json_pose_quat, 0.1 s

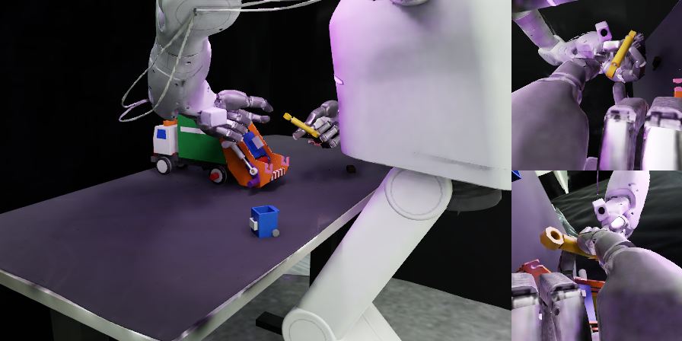R 276 -27 152, -11 99 7, -47 -12 87, 10, tips -35 -86 194, -33 -102 194, -18 -75 99, 1 -78 91, 19 -87 80. L 331 47 186, -79 -60 -13, 52 -53 -67, 26, tips -43 78 196, -41 112 196, -17 75 101, 3 76 93, 21 82 84. Camera -227 922 338, 54 -80 -26, -83 -56 0
{"right": {"position": [0.276, -0.027, 0.152], "rotation": [0.142, -0.207, 0.648, 0.719], "gripper": 0.010, "thumb": [-0.035, -0.086, 0.194], "index": [-0.033, -0.102, 0.194], "middle": [-0.018, -0.075, 0.099], "ring": [0.001, -0.078, 0.091], "little": [0.019, -0.087, 0.080]}, "left": {"position": [0.331, 0.047, 0.186], "rotation": [0.030, -0.575, -0.485, 0.658], "gripper": 0.026, "thumb": [-0.043, 0.078, 0.196], "index": [-0.041, 0.112, 0.196], "middle": [-0.017, 0.075, 0.101], "ring": [0.003, 0.076, 0.093], "little": [0.021, 0.082, 0.084]}}

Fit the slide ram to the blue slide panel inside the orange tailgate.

{"right": {"position": [0.277, -0.017, 0.156], "rotation": [0.141, -0.198, 0.634, 0.734], "gripper": 0.000, "index": [-0.033, -0.102, 0.193]}, "left": {"gripper": 0.028, "thumb": [-0.043, 0.079, 0.196]}}
